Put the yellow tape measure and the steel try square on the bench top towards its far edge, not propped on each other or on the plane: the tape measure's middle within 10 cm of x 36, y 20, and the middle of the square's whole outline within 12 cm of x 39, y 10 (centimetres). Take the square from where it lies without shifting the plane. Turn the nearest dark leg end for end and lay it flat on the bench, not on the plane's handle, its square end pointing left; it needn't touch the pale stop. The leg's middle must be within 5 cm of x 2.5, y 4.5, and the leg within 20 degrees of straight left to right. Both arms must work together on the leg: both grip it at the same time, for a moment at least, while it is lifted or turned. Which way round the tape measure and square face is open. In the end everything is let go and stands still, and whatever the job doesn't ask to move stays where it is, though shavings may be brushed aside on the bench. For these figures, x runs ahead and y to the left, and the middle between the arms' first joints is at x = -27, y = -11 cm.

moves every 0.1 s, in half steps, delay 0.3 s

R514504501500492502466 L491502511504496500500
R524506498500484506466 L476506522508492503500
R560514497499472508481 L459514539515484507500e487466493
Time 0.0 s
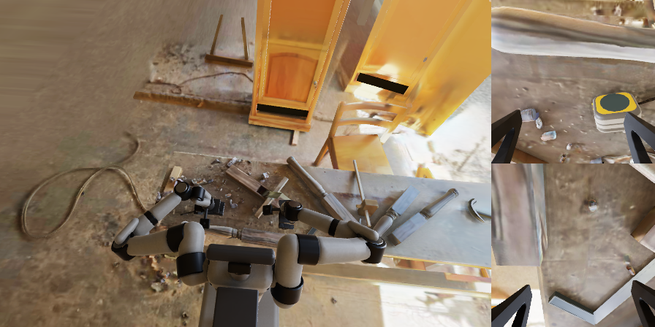C556 R552796367499600501506499600082e603707307 L466795374507600500401507508089e398739319

R580518498497462510500 L448518552519478509500e485460491
R604522498495456510500 L438516557519476511500
R604524496493452513500 L442516555519476509500
R606526496493450513500 L453518540513482507500
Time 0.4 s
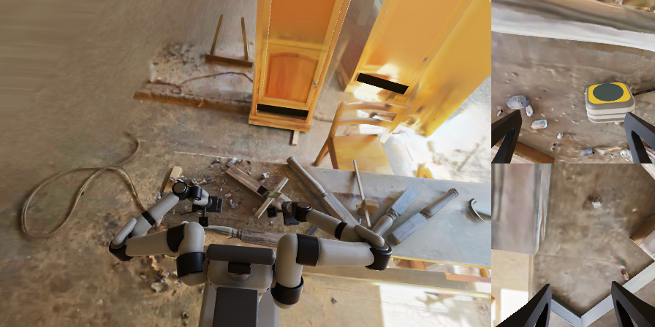C556 R563798368491600500481499598055e604703301 L459797383504599511400505498089e396737318

R600526494491448513500 L462514527509486507500
R588524493489454511500 L477508516504490504500
R572524496489458511500 L485504509502496504500
R544520498493468509500 L488504505
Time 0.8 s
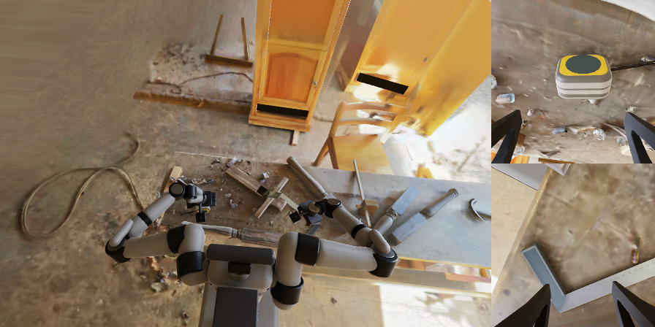C556 R583802368485599492450499587055e605703300 L453799389500598520401502489089e395736316

R528518498494478506500 L488502505
R506510496496488504500 L488502505
R498506502e495502512 L490504505
R496502498e495496508 L490504503
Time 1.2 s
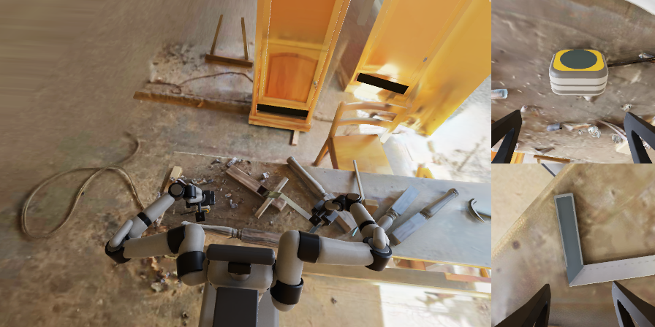C556 R596805367483597483431500572055e606708305 L453799390499598520401502488089e395736316

R494500504 L494502502
R493496511
R493498507
R494500504
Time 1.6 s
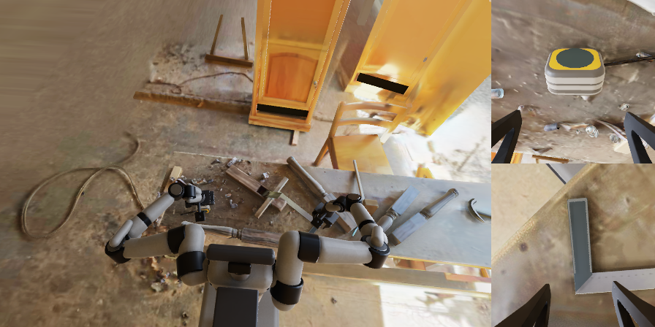C556 R596806366483597481430502572055e605710306 L451799390498598521401501487089e395736316

R496500502
hold
hold
hold
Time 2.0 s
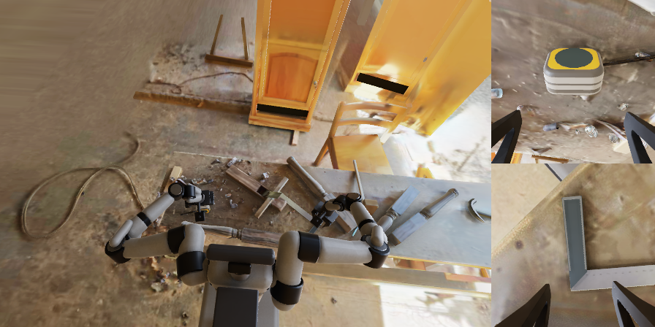C556 R595806367483597482430501571055e605709306 L451799390498598521401501487089e395735316

L500500500504498500500
L500498502508498501500
R498512496500498500500 L504510500516500503500
R497524492 L510522497520500502500
R495542488498496500500 L507546491516500503500
R493558483 L509558489512502501500
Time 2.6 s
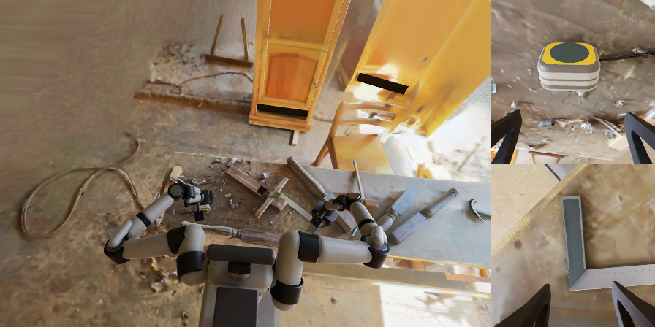C556 R595806367482597482430500571055e605710307 L450799393496596528401501485089e395736314

R489562483 L511554493508500497500e512560477
R489558485 L516550495e515558483
R493544489 L510538499
R493534491 L502526502
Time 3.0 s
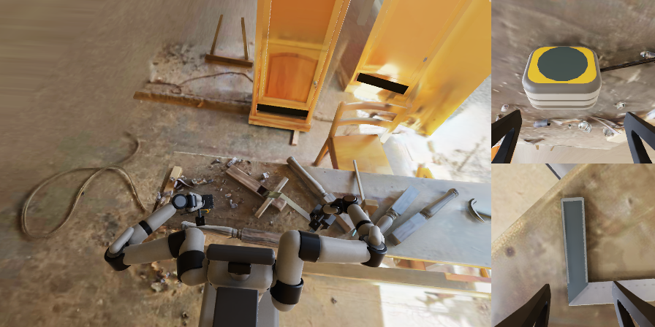C556 R594816365482597482428500570055e605715308 L450811391493593537401499484089e396743310

R498522494 L501508508
R500514496 L504506504
R502508496500500500460 L502502504500502498460
R502504498500500500460 L502498504500502498460
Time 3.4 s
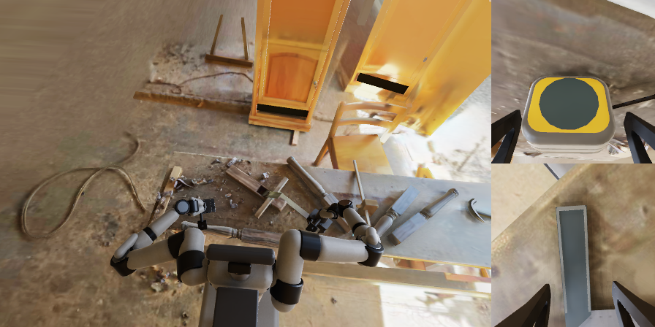C556 R592822364482597481428500570055e605718309 L451816391494593537401500484089e397748308

R502504498500500498460 L502496504502500498460
R502502498500500498477 L502498502502500498460
R502502498500500498477 L504496502502500498460
R504504498500500498477 L504496502502500498460
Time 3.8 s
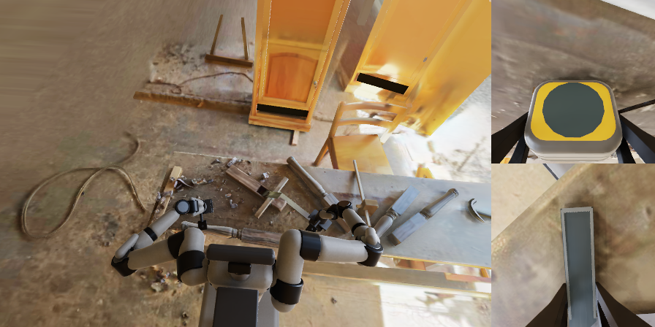C556 R592822364482597482428500570024e605718309 L450817391494593536401500484066e398749308

R513500493 L502480504
R525496486 L501464508
R544494470 L502438526
R565494459 L500420546
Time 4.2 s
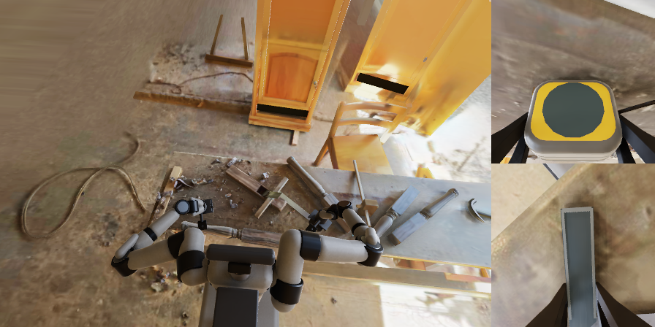C556 R592822364482597482428500570024e605718309 L450816391494593537401500484066e397748309

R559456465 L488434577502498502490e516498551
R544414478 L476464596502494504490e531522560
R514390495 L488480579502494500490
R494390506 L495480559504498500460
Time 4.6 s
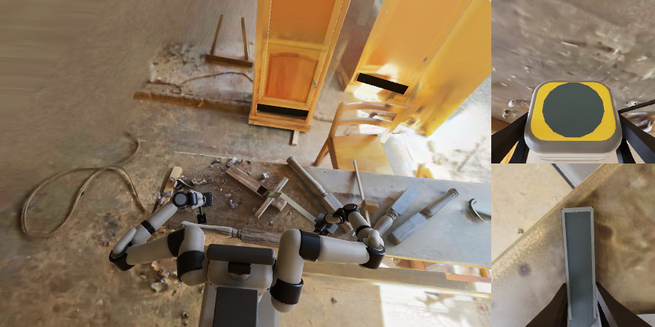C556 R603818355482597481429501570024e606712305 L449805402494593536401500483061e398745315

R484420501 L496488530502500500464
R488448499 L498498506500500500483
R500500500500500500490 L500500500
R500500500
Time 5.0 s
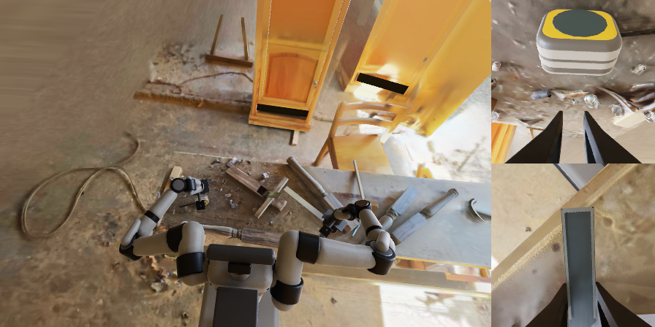C556 R602800357482597482429500570024e606704300 L447802412494593537402501481001e402748321

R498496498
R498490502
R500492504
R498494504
